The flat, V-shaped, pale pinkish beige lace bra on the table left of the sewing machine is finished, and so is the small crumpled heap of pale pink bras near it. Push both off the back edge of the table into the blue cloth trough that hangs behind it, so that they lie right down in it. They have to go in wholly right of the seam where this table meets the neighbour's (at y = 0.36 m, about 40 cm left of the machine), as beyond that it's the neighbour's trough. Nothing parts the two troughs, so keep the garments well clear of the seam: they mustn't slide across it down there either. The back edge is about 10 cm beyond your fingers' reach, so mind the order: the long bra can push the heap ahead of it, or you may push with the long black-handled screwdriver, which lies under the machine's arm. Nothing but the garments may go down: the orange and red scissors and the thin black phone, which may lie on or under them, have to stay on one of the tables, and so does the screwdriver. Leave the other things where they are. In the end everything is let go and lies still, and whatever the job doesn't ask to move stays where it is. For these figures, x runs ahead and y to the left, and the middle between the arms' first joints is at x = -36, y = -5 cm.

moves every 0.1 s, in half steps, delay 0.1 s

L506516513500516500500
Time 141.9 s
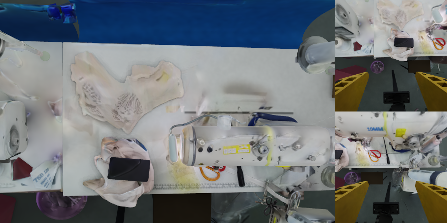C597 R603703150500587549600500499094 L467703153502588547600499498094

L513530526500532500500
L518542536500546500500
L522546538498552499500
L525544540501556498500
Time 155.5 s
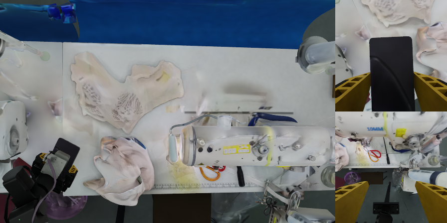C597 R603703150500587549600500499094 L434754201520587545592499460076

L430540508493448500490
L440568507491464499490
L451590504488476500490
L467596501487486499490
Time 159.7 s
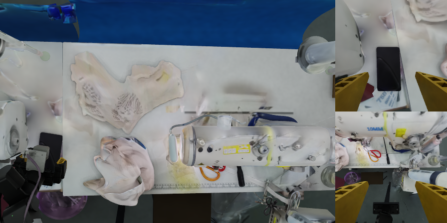C597 R603703150500587549600500499094 L424759204509587549599499484094

L593420539518496497500
L597428536518494497500
L571448514511492497500
L567460509508492495500
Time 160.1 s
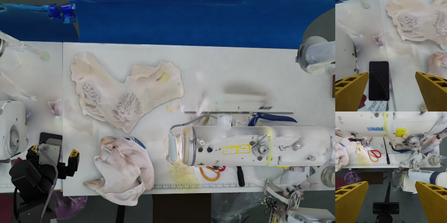C597 R603703150500587549600500499094 L438752213509582556599500483094

L568464510508490495500
L585458517511490497500
L571458509508494498500
L569458508508492498477
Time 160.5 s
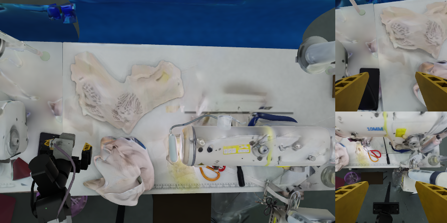C597 R603703150500587549600500499094 L449752217509581558599500486094

L566460514511490497477
L578462518513490498489
L568464507508494498500
L566470506506492497500
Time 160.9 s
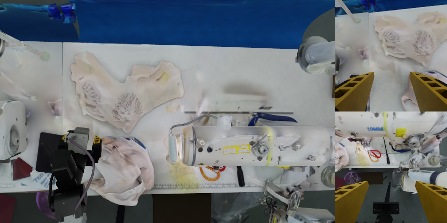C597 R603703150500587549600500499094 L459751222507578562599500488071

L565474512508490498500
L576480521511490497500
L563486511506492497500
L560498512504492498500
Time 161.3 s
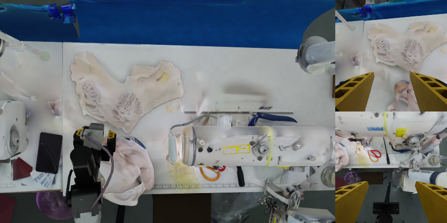C597 R603703150500587549600500499094 L470749227506574567600500491071

L559508518504490498500
L568512526505490499500
L561508519504492498500
L551496521505492499500
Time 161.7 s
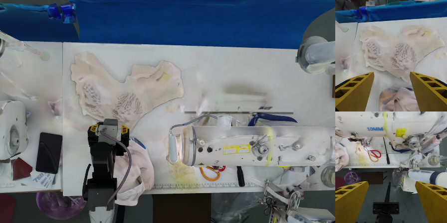C597 R603703150500587549600500499094 L480753230504574567600500493071

L537484520507492500500
L536484521507492500500
L536488517505494499500
L531490514505496499500
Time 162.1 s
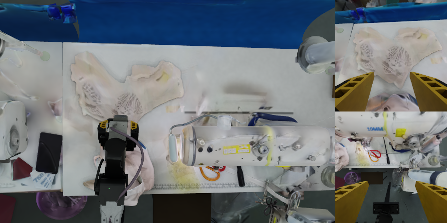C597 R603703150500587549600500499094 L486753233502572569600500496071

L526488511505496499500
L522486510505496499500
L522484510505498499500
L524486510
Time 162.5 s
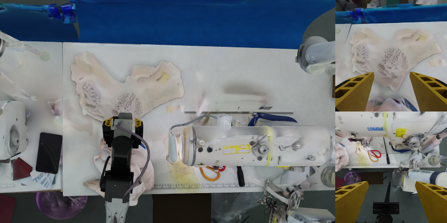C597 R603703150500587549600500499094 L488754235501571570600500498071

L525486508504498500500
L520486505
L516484505
L510484503
